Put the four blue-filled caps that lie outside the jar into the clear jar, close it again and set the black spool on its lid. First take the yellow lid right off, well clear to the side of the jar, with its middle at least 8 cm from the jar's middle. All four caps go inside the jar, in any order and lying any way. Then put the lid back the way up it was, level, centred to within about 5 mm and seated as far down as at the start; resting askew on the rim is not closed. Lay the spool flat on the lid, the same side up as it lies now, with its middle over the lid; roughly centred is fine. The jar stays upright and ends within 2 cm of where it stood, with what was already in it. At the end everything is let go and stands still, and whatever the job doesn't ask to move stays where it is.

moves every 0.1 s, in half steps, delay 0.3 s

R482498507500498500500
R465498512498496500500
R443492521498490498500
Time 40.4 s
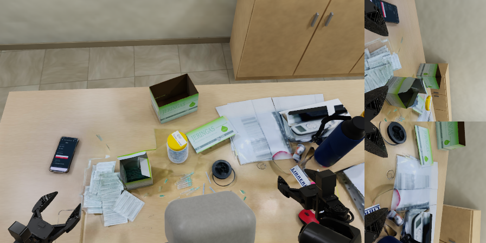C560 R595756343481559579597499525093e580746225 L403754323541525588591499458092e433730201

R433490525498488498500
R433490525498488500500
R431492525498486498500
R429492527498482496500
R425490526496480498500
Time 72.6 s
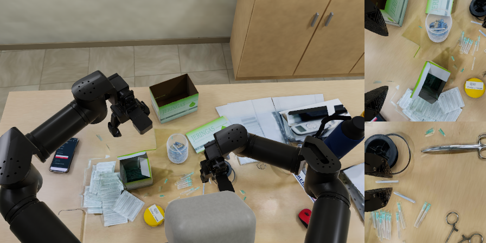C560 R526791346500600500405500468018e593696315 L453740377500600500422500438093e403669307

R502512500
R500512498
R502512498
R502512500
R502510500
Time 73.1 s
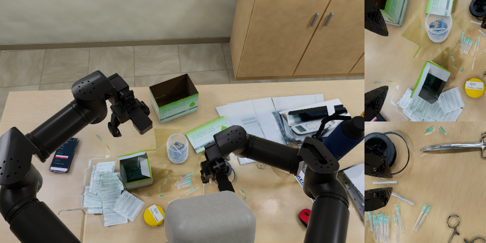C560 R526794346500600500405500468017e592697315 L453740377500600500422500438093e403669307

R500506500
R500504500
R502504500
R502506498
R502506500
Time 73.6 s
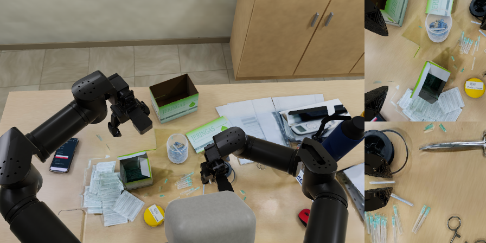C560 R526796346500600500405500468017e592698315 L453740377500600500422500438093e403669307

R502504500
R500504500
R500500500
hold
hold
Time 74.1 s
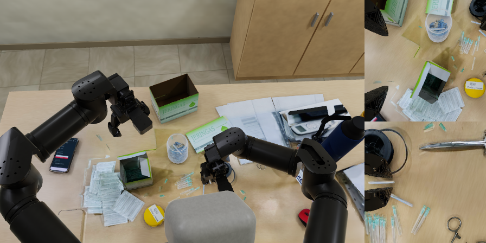C560 R526796346500600500405500468017e591698315 L453740377500600500422500438093e403669307

hold
R500500500500500500483
R500502500500500500483
R500502500500500500489
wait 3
R500482500
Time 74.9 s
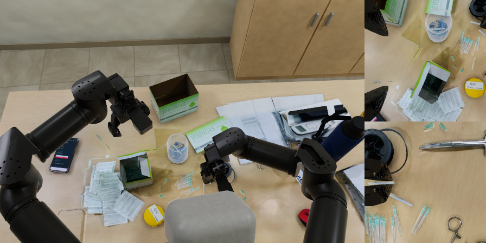C560 R526796346500600500405500468005e591698315 L453740377500600500422500438093e403669307

R500464500
R494448508500506500496
R489442517498512500496
R481442521496522500496
R477446525494530498496
R473450525492534498496
R471452527492536498496
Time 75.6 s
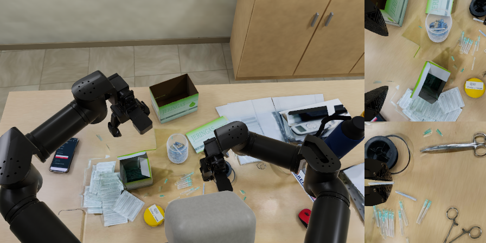C560 R525787346500600497403500475005e592695316 L453740377500600500422500438093e403669307

R471454529492536500496
R469454529492536502496e480498507
R467456530492536502496
R463460528490536502496
R465462528490536502496
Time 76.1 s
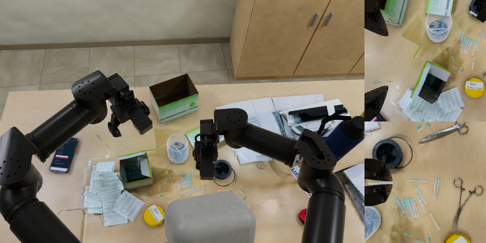C560 R518776352499599489400500506005e587692318 L453740377500600500422500438093e403669307

R465460532492536504496
R463460532492534504496
R463460532492534504496
R461462532492536506496
R463462532492536506496e476478507
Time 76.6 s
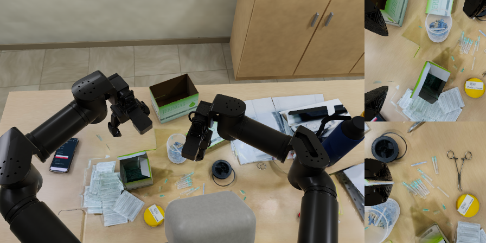C560 R510767359492598481408500539005e581691320 L453740377500600500422500438093e403669307

R461466532492536506496e474476507
R464468536494536506496
R465474532494536506496
R467476528494534508496
R479482515496520506496
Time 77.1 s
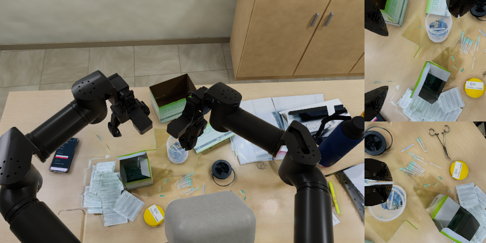C560 R500759367481596478426500567005e575688321 L453740377500600500422500438093e403669307

R483488513496520506496
R481490515496526506496
R482492509498520506496
R484494505498518506496
R488498507496518506496
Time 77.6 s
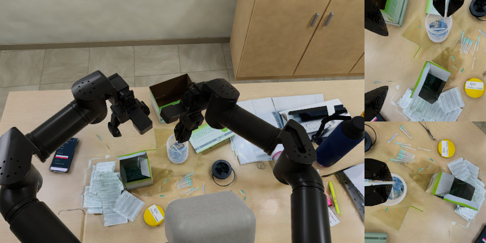C560 R494755372470594481446500584005e572687322 L453740377500600500422500438093e403669307

R490498506496516506496
R490498506498516504496
R492502504498512504496
R494504502498508504496
R496508502498510504496
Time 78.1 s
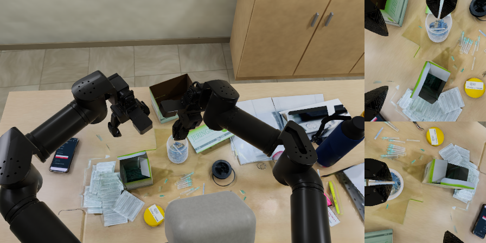C560 R491755375463592485461500592005e572688322 L453740377500600500422500438093e403669307

R498502500500506502496
hold
R500496500
R500496502
R500496502
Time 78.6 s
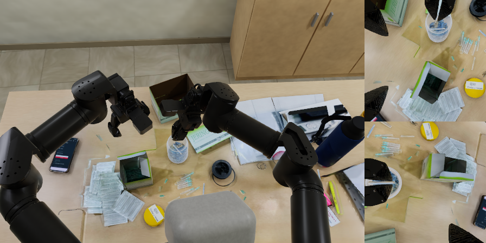C560 R490756375461591487468500595005e572690321 L453740377500600500422500438093e403669307

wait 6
R500512500
R498524498
R498534498
R496536496
R498532496
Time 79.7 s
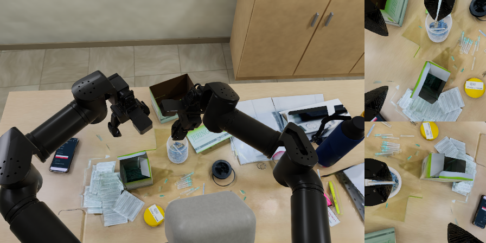C560 R490757375460591487468499595005e572690321 L453740377500600500422500438093e403669307

R498528496
R498522496
R498518496
R498516498
R498516498
